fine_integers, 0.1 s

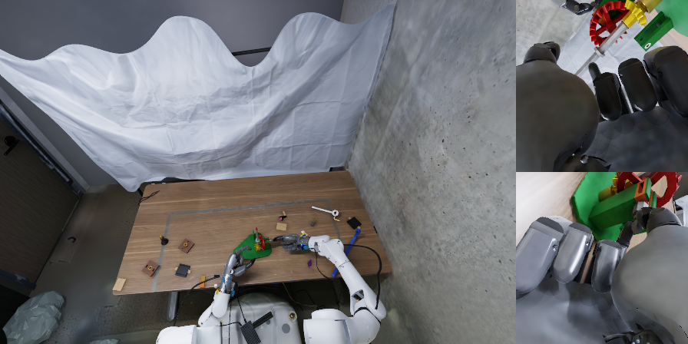R 498 -122 89, -17 99 -1, -30 -4 95, 7, tips -63 -157 216, -64 -172 216, -31 -144 124, -10 -148 121, 4 -150 111. L 402 1 130, 33 -94 -4, 94 33 -1, 43, tips -55 135 228, -53 188 229, -23 143 133, -4 147 129, 11 154 117. Camera -90 -40 1311, 67 -1 -75, -6 -100 -3
49809,-12227,8897,-5097,21094,21326,708,-6277,-15699,21564,-6364,-17159,21636,-3141,-14397,12420,-991,-14809,12146,425,-14960,11067,40235,91,13008,9748,13890,-9544,4328,-5451,13494,22763,-5281,18841,22861,-2282,14327,13309,-355,14706,12926,1056,15444,11746

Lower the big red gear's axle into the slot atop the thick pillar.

49744,-12160,8476,-5087,21091,21363,0,-6281,-15687,21571,-6363,-17154,21634,-3142,-14400,12415,-988,-14802,12157,423,-14969,11059,40254,118,12994,9748,13891,-9546,4513,-5407,13576,22744,-5272,18820,22857,-2284,14330,13303,-355,14706,12926,1053,15450,11739
